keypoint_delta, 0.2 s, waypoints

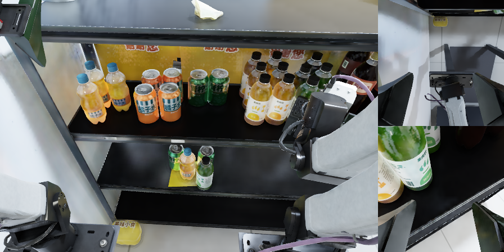R 333 426 418, 56 29 78, 81 0 -58, 79. L -291 182 346, 2 89 46, 100 0 -5, 87. Camera 790, 0 71 71, 100 0 0

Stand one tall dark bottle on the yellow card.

R532501506509485500501485504 L500500500
